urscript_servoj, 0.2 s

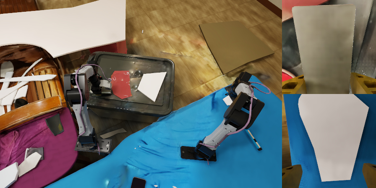R joints -29 112 77 -31 14 35, 374 -559 107, 22 -39 -89, -91 -40 -5, 75. L joints 8 123 83 -51 5 94, 381 348 38, -2 -10 -100, -100 -7 3, 46. Camera -141 21 1029, 46 3 -89, 8 -100 1
servoj([-0.5010, 1.9588, 1.3433, -0.5472, 0.2373, 0.6174]) # right
rq_move(54) # right
servoj([0.1360, 2.1482, 1.4459, -0.8987, 0.0910, 1.6433]) # left
rq_move(130) # left

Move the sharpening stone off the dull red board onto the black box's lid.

rq_move(53) # right
servoj([0.1954, 2.0966, 1.3712, -0.8121, 0.0909, 1.5871]) # left
rq_move(253) # left
